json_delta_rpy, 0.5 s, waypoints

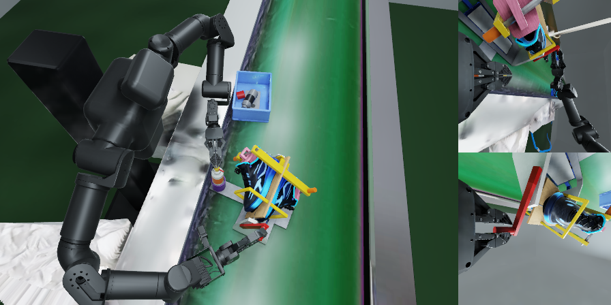R 486 -241 247, 73 69 0, 1 0 100, 20. L 252 8 183, 27 -87 -40, -95 -30 0, 4. Camera 441 -513 1197, -13 50 -86, 97 24 -1

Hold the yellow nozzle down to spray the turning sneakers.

{"right": {"position": {"x": 36.0, "y": -9.7, "z": -62.5}, "rotation": {"roll": -0.6, "pitch": 0.0, "yaw": 0.0}, "grip": 0.00}, "left": {"position": {"x": 0.3, "y": 5.4, "z": -12.2}, "rotation": {"roll": 1.6, "pitch": 1.3, "yaw": 0.5}}}
